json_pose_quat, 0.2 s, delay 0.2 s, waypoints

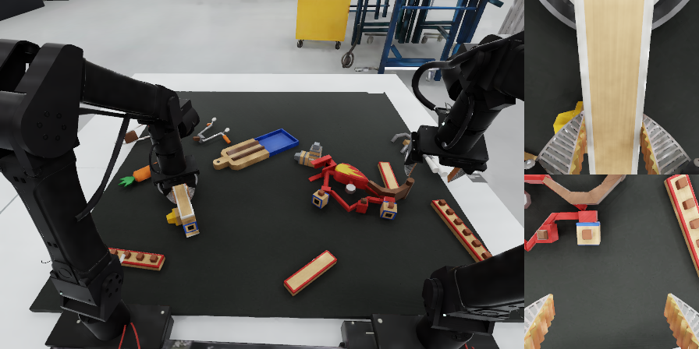R 242 -313 203, 24 -6 -97, -23 -97 0, 70. L 287 223 75, -1 0 -100, 43 -90 0, 31. Camera -195 -3 566, 75 4 -66, 4 -100 -1
{"right": {"position": [0.242, -0.313, 0.203], "rotation": [0.017, 0.985, -0.117, 0.125], "gripper": 0.070}, "left": {"position": [0.287, 0.223, 0.075], "rotation": [0.000, -0.975, -0.220, 0.003], "gripper": 0.031}}

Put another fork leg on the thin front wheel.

{"right": {"position": [0.243, -0.312, 0.203], "rotation": [0.017, 0.984, -0.120, 0.127]}, "left": {"position": [0.277, 0.230, 0.045], "rotation": [0.030, -0.974, -0.222, 0.038], "gripper": 0.000}}
